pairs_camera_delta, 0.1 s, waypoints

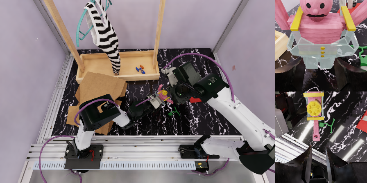R 181 40 700, -22 10 97, 82 -52 24, 27. L 126 42 859, 79 -52 33, 59 79 -17, 54. Camera 853, -2 -51 -86

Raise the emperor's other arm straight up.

R: position x=+2 y=+9 z=+16 rotation rx=+15.2 ry=-10.0 rz=+3.4 grip=+5 | L: position x=+0 y=+0 z=+0 rotation rx=+0.5 ry=+0.3 rz=+0.1 grip=-40
